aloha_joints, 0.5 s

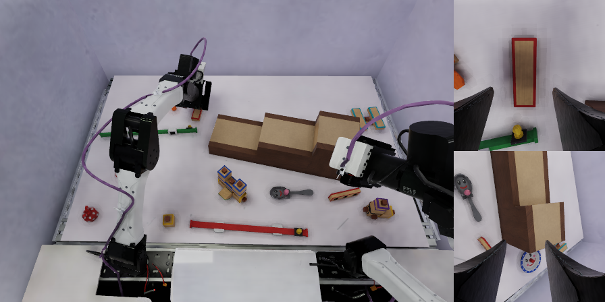R joints 17 44 72 -66 -18 -59, 185 -226 305, 64 51 -57, 75 -28 60, 45. L joints -15 134 112 -32 -3 -4, 551 170 51, 58 -9 -81, -17 -99 -1, 70. Camera -110 32 836, 51 2 -86, 1 -100 -2
[-0.269, 2.336, 1.956, -0.563, -0.053, -0.063, 0.85, 0.301, 0.769, 1.263, -1.143, -0.310, -1.033, 0.55]

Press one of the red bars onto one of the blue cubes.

[-0.267, 2.437, 2.019, -0.544, -0.052, -0.072, 0.85, 0.301, 0.769, 1.263, -1.143, -0.310, -1.033, 0.56]
